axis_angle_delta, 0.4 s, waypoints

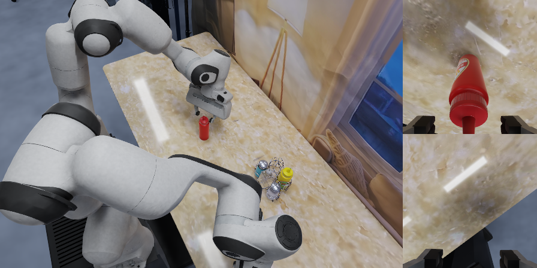R 285 -450 235, -20 17 -96, -64 -76 0, 52. L 451 102 147, -37 -21 -91, 50 -86 0, 59. Camera 117 -565 1082, 25 52 -82, 90 -44 -1

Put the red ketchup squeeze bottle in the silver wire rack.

right gripper: 5.2
left position: -0.2 -0.3 -1.8; gripper: 4.4
